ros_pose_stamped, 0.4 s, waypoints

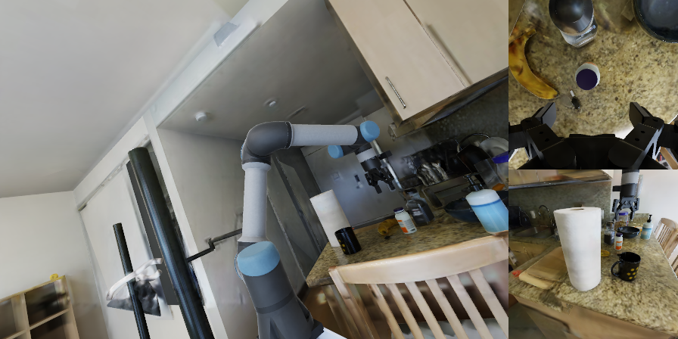R 669 22 196, 0 0 -100, -38 -93 -1, 85. Camera -210 -589 336, 46 87 19, 85 -36 -39
pose: {position: {x: 0.6692, y: 0.0222, z: 0.1964}, orientation: {x: -0.981, y: 0.193, z: -0.001, w: 0.003}}
gripper: {position: 0.0850}

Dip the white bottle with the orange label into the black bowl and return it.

pose: {position: {x: 0.6806, y: 0.0283, z: 0.1826}, orientation: {x: -0.983, y: 0.185, z: 0.000, w: 0.003}}
